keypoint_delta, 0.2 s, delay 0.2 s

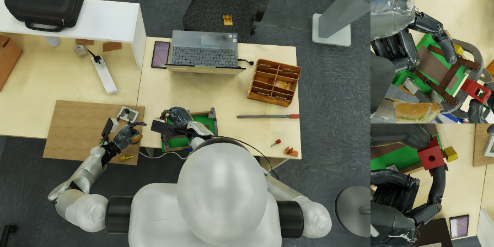R -94 1147 399, -66 75 -1, -22 -19 96, 21, tips 28 112 124, 18 140 134, 2 107 74, -19 110 78, -39 109 74. L -182 1163 370, 97 -22 -10, -20 -48 -85, 52, tips 55 -103 120, 62 -162 129, 28 -105 67, 7 -114 72, -12 -119 68. Camera 1323, 0 94 33, 100 0 0

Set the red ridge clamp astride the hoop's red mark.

R500505501495497519504505479t500499500i500500500 L500500500499497495501502505t500500500
